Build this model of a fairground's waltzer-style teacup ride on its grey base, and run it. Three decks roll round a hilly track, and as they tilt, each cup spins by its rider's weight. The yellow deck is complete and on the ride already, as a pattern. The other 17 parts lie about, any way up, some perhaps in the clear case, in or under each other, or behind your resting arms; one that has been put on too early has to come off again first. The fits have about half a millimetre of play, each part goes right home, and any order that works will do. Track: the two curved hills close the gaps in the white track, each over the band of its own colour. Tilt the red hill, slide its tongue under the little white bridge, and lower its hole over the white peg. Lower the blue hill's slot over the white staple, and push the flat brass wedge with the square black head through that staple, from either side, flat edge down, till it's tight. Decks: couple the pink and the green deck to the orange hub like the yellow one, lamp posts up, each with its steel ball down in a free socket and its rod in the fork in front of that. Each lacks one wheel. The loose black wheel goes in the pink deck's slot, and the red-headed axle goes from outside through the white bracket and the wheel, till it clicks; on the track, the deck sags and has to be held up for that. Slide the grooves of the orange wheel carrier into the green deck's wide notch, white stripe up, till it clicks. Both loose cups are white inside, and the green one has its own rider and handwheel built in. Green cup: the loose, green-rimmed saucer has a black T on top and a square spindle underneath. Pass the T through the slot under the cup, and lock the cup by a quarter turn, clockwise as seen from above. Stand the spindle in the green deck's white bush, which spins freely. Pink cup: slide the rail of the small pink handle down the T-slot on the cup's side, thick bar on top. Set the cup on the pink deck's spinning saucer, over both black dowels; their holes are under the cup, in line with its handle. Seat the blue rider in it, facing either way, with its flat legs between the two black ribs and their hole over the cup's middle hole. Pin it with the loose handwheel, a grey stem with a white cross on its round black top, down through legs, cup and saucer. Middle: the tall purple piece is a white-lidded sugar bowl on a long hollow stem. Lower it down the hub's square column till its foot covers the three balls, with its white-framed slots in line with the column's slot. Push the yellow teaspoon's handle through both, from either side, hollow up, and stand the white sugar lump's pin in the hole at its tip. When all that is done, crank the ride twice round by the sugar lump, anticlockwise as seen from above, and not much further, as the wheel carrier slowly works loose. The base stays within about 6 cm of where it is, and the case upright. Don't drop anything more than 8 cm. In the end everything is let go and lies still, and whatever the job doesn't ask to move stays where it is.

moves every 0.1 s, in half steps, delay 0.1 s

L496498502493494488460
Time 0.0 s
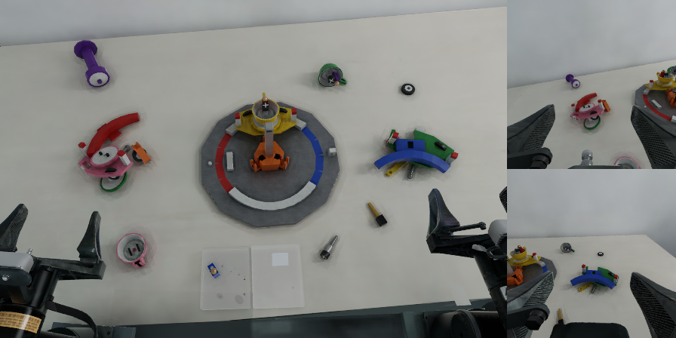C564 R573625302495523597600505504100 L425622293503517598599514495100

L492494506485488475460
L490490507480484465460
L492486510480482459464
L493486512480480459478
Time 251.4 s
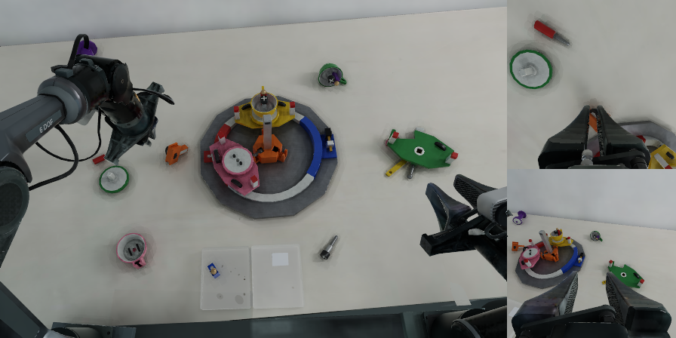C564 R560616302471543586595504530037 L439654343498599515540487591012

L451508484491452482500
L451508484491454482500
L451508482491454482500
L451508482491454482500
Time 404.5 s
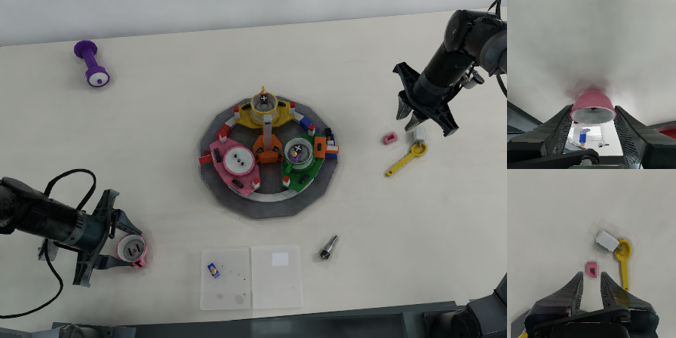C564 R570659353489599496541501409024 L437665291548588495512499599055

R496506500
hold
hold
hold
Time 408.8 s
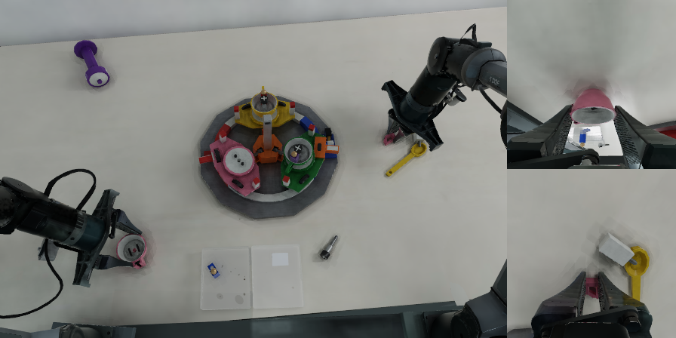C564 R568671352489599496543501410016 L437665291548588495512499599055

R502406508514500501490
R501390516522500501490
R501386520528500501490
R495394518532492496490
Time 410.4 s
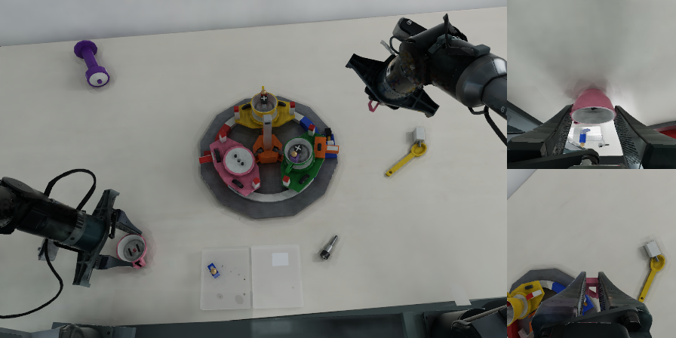C564 R551641357500591541584522451016 L437665291548588495512499599055

R441444521535460488490
R437444517535458490490
R435444515535458490490
R431444509534458492490
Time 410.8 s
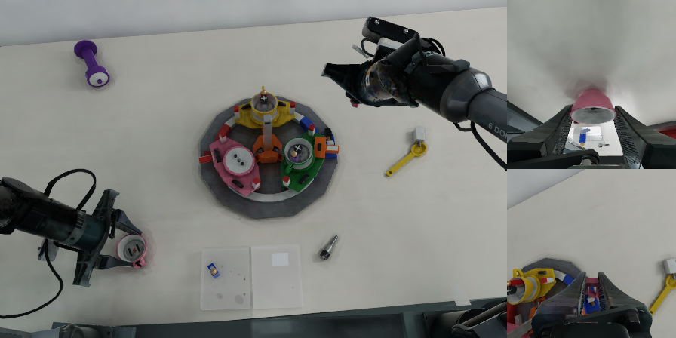C564 R541637358495585553595521475016 L437665291548588495512499599055

R428442506534458492490
R430442503532460494490
R438444501528464495490
R448448499526470497490
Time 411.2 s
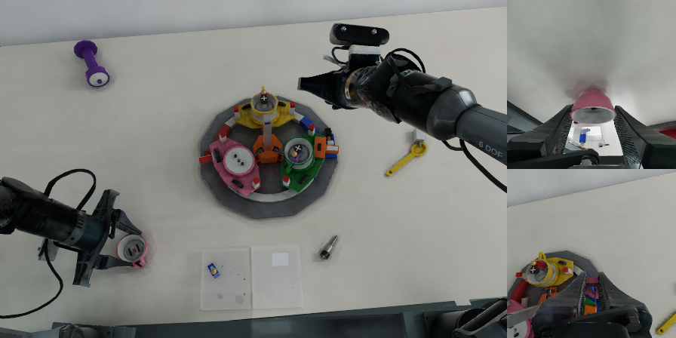C564 R529634357487578561599517500016 L437665291548588495512499599055

R468456504520482499490
R474458505518484501490
R476458505516486503490
R474458505516486503490
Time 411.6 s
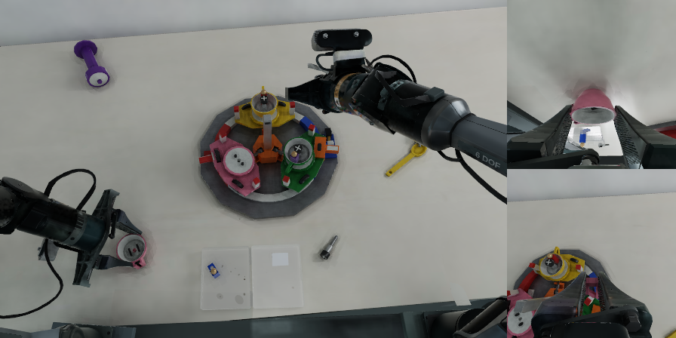C564 R524632355481575564598514513016 L437665291548588495512499599055

R476456505516488503490
R478458505516488503490
R480458505514490503490
R480458505514490505490
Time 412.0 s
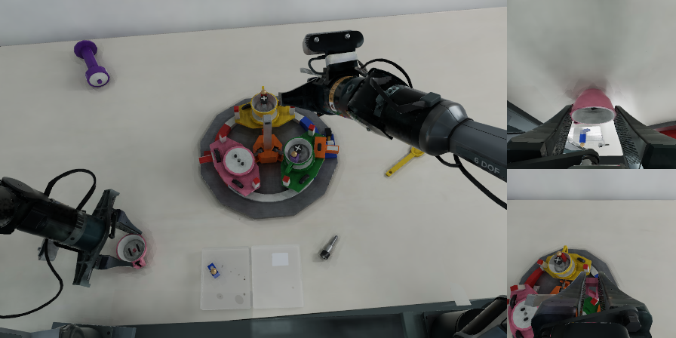C564 R520631354478573565597512519016 L437665291548588495512499599055

R482460505514490505490
R488460507514492505490
R492462510512494503490
R496462510510496504490
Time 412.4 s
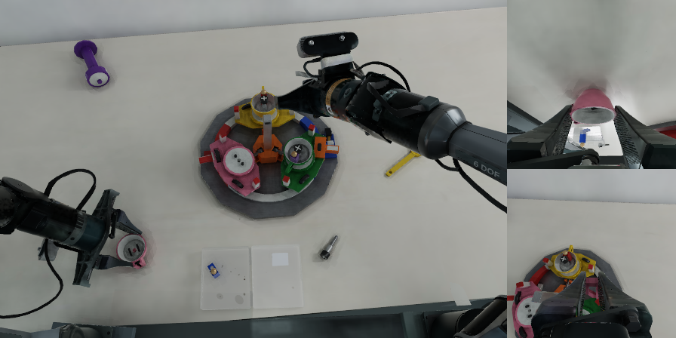C564 R518630353475571566597512523016 L437665291548588495512499599055

R495464512510498504490
R495464512510498504490
R495464512510500506490
R496468510508500504490
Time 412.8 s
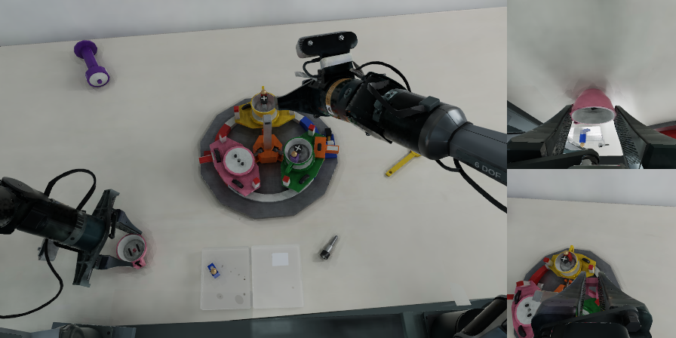C564 R518630353475571566596511525016 L437665291548588495512499599055

R498474510506500504490
R500484506
R500494504
hold
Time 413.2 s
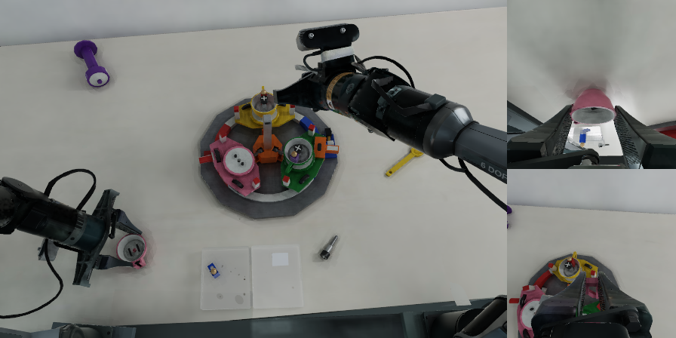C564 R517626354473568568596512525016 L437665291548588495512499599055

hold
hold
R475494487506486498490
R449488473514472495490
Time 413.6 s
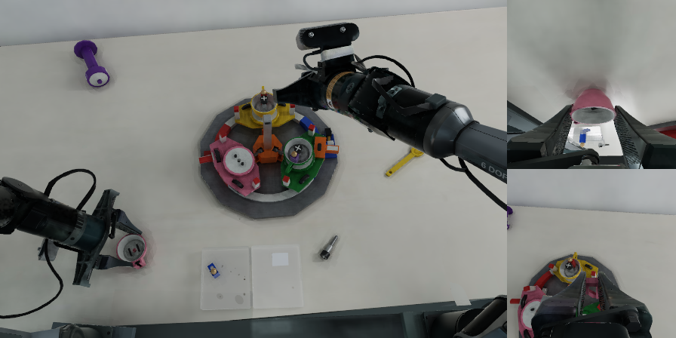C564 R517626354473568568596512526016 L437665291548588495512499599055

R430484458518462493490
R422486448520456491490
R448494459514468493490
R450494457514470493490
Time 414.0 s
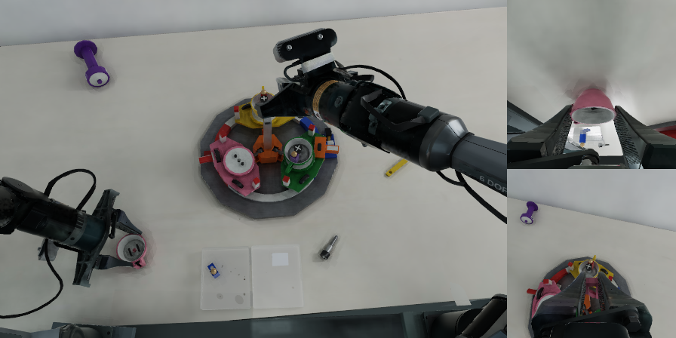C564 R506622349461562568589508544016 L437665291548588495512499599055

R444494451514466493490
R456498458510472495490
R452496450512470495490 L500490500
R449496441512466495490 L498480498
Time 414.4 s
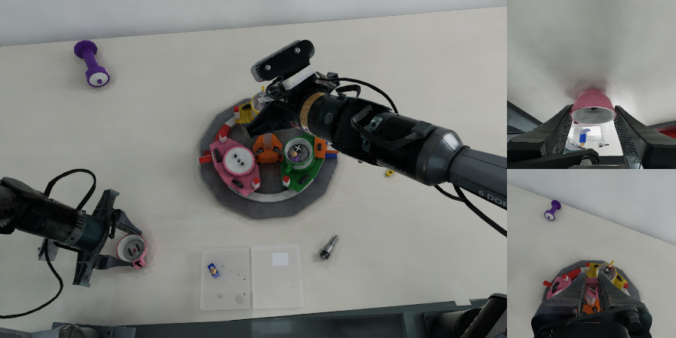C564 R498620343451558566581502559016 L437665291548588495512499599055

R458500450510472495490 L498480498
R455500446512470495490 L502462500
R453500438512466497490 L504448504502502498490
R461502444510472497490 L504452506
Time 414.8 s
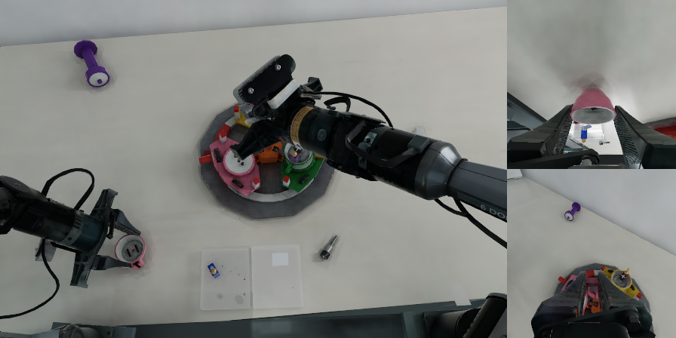C564 R491619336442554561570496571016 L437662290548587494512500599055

R459500438510468497490 L525460511508512494490
R457500430512466495490 L547464518516522491490
R465502438510470495490 L547468518517522489490
R465504432512468495490 L555470523521522487490
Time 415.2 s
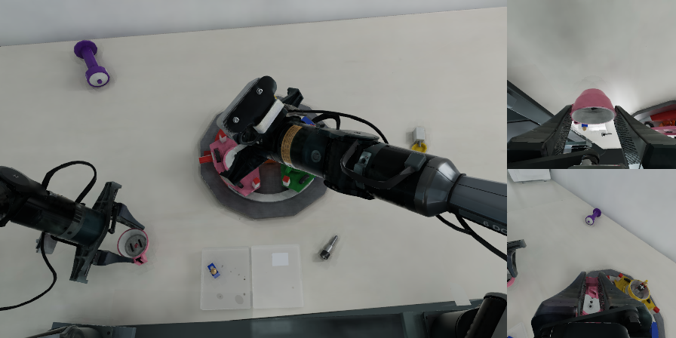C564 R483617326432551553558491581016 L442656291550586494518496598055

R464504426512464495490 L561472523523524485490
R469506434510470495490 L553476523521522487490
R470506428510468497490 L557476523523522485490
R472506421508466496490 L563474521527524483490
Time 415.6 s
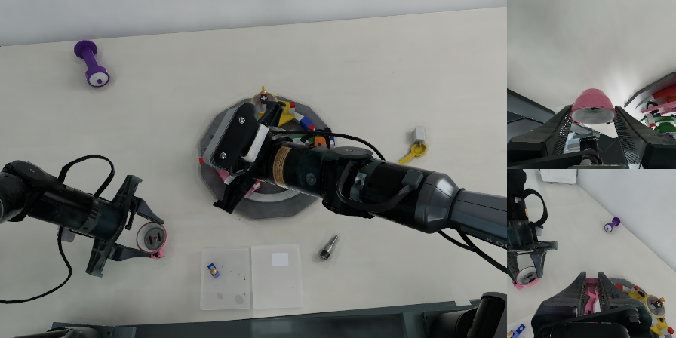C564 R478617316424548544542484589016 L451654293556583495530485594055

R478508429508470496490 L555476519523520487490
R478508425508468496490 L559476517525520487490
R480510419508466496490 L563476515525522485490
R484512427506470496490 L557476515525520485490
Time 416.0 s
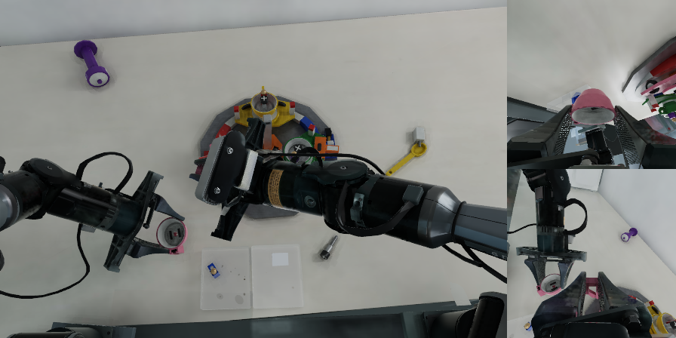C564 R473616305418546533526479594016 L460651294561579496540473588055

R486516421506468496490 L555476513523520485490
R488522415506466494490 L558476509523518487490
R490522421506470494490 L552478509521516489490
R492536423506470496490 L542480508519514489490
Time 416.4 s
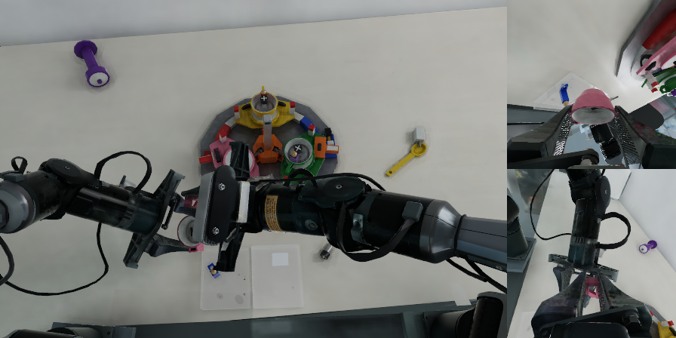C564 R470617293413546520509475597016 L470649294566575497547462580055

R494548426504470496490 L536482508516512491490
R495552430502470498490 L532484508514510491490
R494572450498480498490 L520486509510506495490
R495584470498490498490 L512488509506502496490
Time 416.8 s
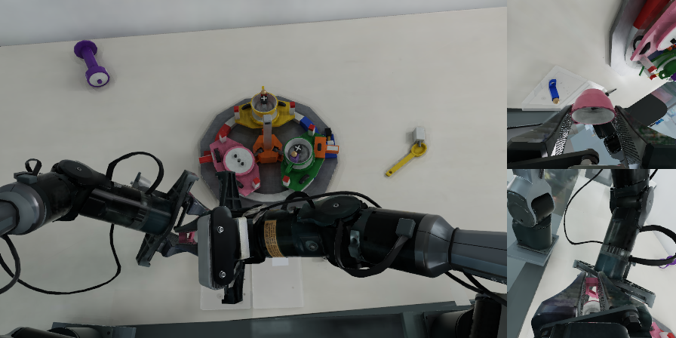C564 R469622282411545507493471596016 L475647294569572497550455574055

R499572486 L506492508
R504562500500502498490 L503492510
R506552506500504498490 L503490510
R508550508 L503492510
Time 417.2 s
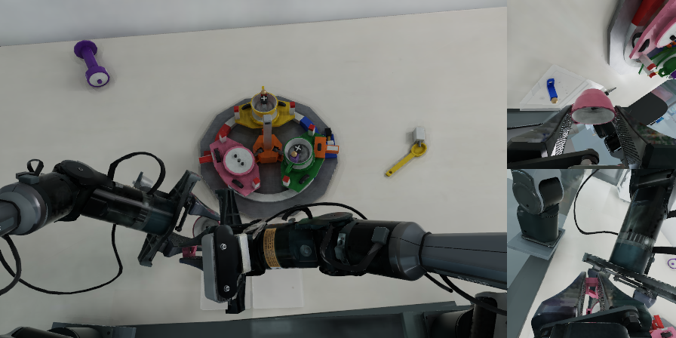C564 R468631280411545505491471595016 L476647294570572497550454573055

R510548506500504496490 L504492508
R510540506 L502494506
R510536506 L502496502
R510534506
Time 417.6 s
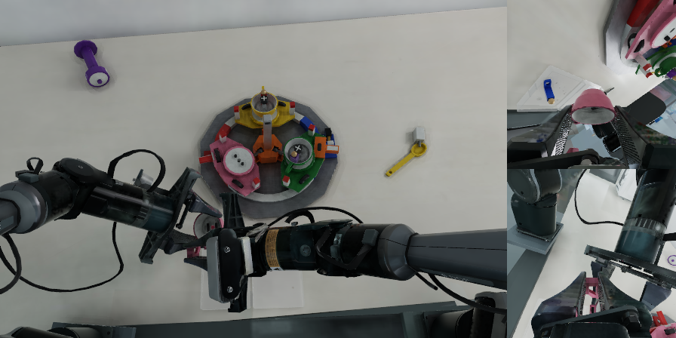C564 R469636282411545507492469595016 L476646295570571498550453573055

R512534505498502496490
R514536505
R514534503
R510528502
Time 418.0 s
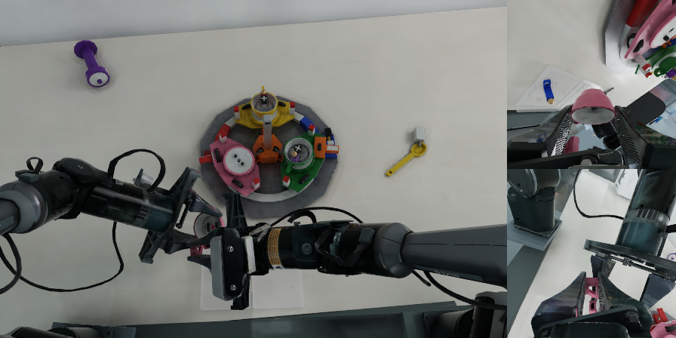C564 R470638283411545507492469595016 L476646295570571498550453573055

R508524500
R508520498
R508520498
R508520498
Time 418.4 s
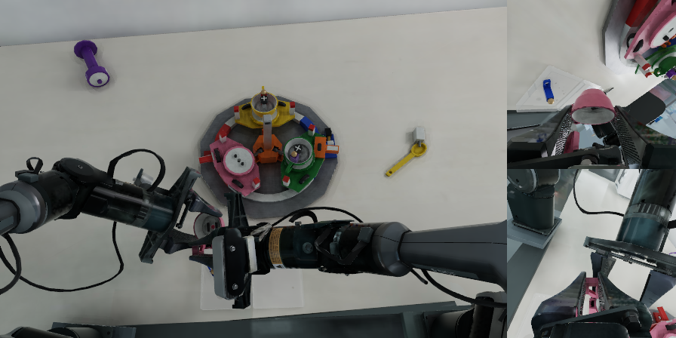C564 R470639283411545508492469595016 L476646295570571499550452573055

R508520498
R506516498
R504510498
R502504500
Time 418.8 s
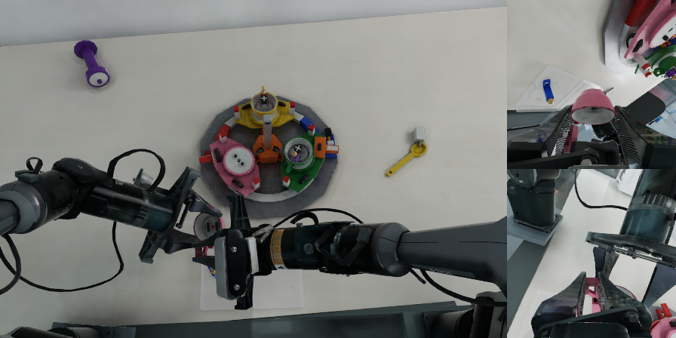C564 R471641283412546507492470595016 L476646295570571499550452572055

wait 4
R500502498498502500490
R500504498496502502490
R500506500
R502508502
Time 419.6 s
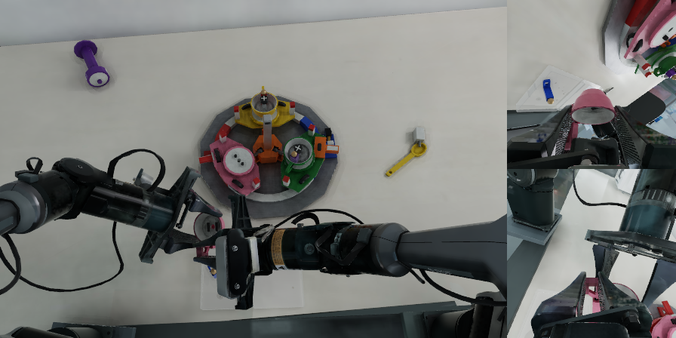C564 R471642283412546508493471596017 L476646295570571499550452572055

R502506504
R504508504
R504508502
R504508502
